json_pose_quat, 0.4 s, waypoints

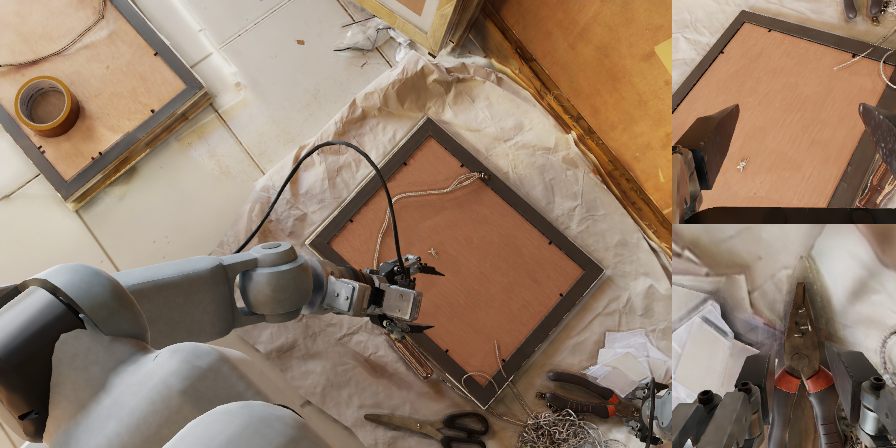R 420 -347 19, 1 0 -100, -89 -46 0, 34. L 314 7 146, 52 -58 -63, -83 -52 -20, 77. Camera 137 47 1329, 13 13 -98, 69 -72 0
{"right": {"position": [0.420, -0.347, 0.019], "rotation": [0.000, 0.853, -0.522, 0.004], "gripper": 0.034}, "left": {"position": [0.314, 0.007, 0.146], "rotation": [0.124, 0.769, -0.472, 0.414], "gripper": 0.077}}

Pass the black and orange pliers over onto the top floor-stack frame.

{"right": {"position": [0.420, -0.347, 0.011], "rotation": [0.001, 0.854, -0.521, 0.003], "gripper": 0.035}, "left": {"rotation": [0.120, 0.769, -0.473, 0.413]}}
